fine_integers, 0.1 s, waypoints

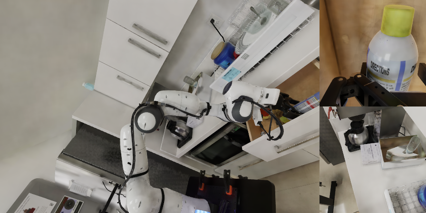R 513 -388 -132, 6 -22 -97, 96 26 0, 79. Camera 0 -766 542, 49 86 -16, 30 -34 -89
51340,-38817,-13223,17930,23510,-2040,7917

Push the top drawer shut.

51340,-38817,-11223,17909,23575,-2033,8779
